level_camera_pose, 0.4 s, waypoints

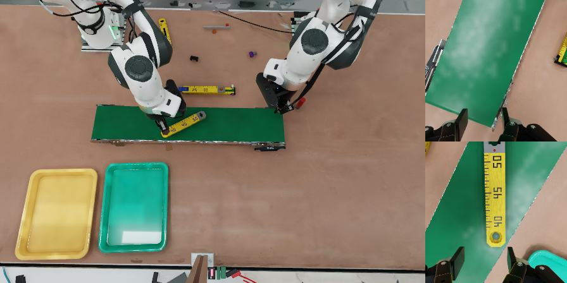R -183 891 366, -1 100 -1, 46 -1 -89, 60. L 245 874 438, -6 100 -2, -37 -1 93, 49. Camera 1036, 1 95 32, 100 -1 0
R454723341499600499546499411060 L561718359494600498463499593049

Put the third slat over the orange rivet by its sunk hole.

R457726339501600500548500412060 L564718356500600500460500592049
